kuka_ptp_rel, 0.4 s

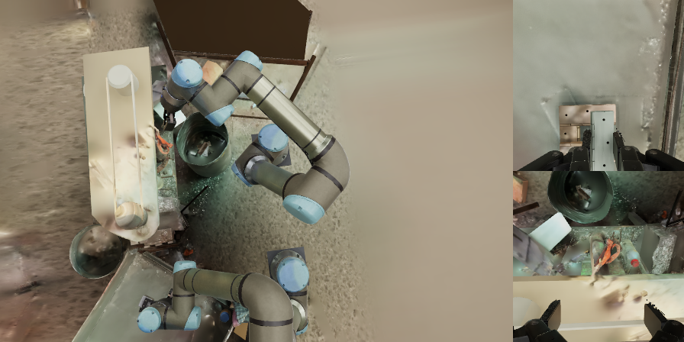R joints 42 -125 111 -94 -70 -42, 373 -341 890, 44 2 -90, 3 100 4, 88. L joints 82 -77 121 -134 -90 203, 490 326 533, -1 0 -100, -51 -86 0, 25. Camera 112 84 2060, -2 -16 -99, -99 13 0

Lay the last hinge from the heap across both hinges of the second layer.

R: PTP_REL {A1 -9.90, A2 5.75, A3 -3.78, A4 -0.40, A5 -4.27, A6 1.34}
R: GRIP(87.6)
L: PTP_REL {A1 -0.19, A2 1.96, A3 1.75, A4 -3.69, A5 0.00, A6 -0.20}
L: GRIP(0.4)
